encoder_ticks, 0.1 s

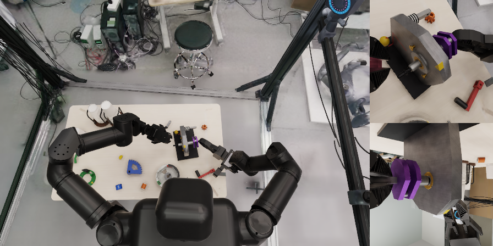R joints 103 -139 -36 -93 12 13 -63, 424 -94 90, 58 81 0, 0 0 100, 10. L joints 72 131 51 -111 32 10 -35, 420 89 146, 4 -48 -88, -87 41 -27, 10. Camera 48 -5 1288, 38 0 -93, 0 -100 -1
3219,471,1640,987,2180,2196,1330,10,2867,3538,2633,781,2410,2165,1653,10

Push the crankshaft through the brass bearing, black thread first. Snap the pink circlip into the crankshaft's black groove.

3220,467,1637,982,2177,2202,1334,0,2867,3538,2633,781,2410,2165,1653,0
